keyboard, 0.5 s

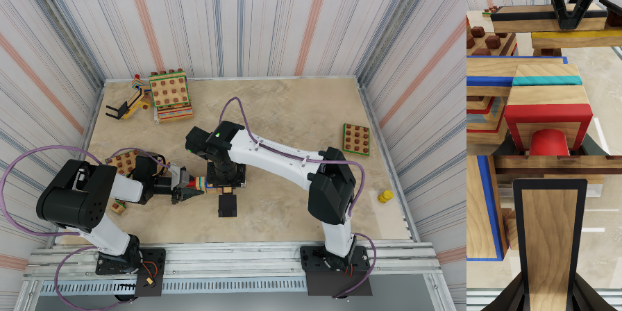R -23 723 309, 1 100 -1, 100 -1 1, 31. L -112 782 325, 97 24 4, 4 -1 -100, 31. Camera 845, -1 87 49, 100 1 0

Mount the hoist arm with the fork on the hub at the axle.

R> a2 f5 w1 i1 x31 L> x31
